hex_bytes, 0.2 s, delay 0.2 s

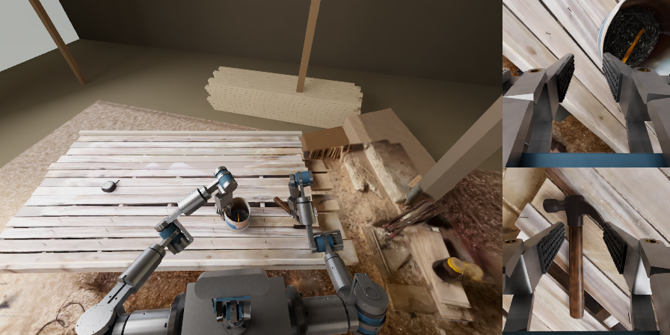R 280 1123 617, 25 97 0, -73 19 -66, 45. L -138 1031 565, -3 100 -2, 65 3 76, 33. Camera 1360, 0 75 66, 100 0 0

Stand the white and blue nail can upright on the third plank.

8008008008008008007EE8057FE80A800800800A22
